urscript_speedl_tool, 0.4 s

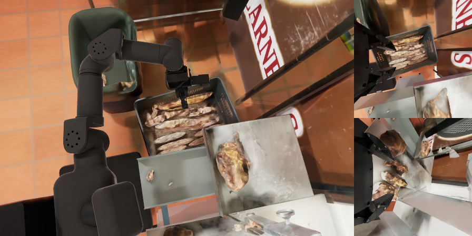R 160 1000 -480, 69 58 43, 53 -1 -85, 108. L 144 1131 377, 25 96 -16, 3 -17 -99, 61. Camera 1148, 9 96 25, 100 -9 0

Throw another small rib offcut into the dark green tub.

speedl(in_tool([0.000, 0.000, 0.000, 0.00, 0.00, 0.00]), a=5) # right
rq_move(0) # right
speedl(in_tool([-0.060, 0.320, -0.059, -0.17, -0.38, 1.17]), a=5) # left
rq_move(108) # left
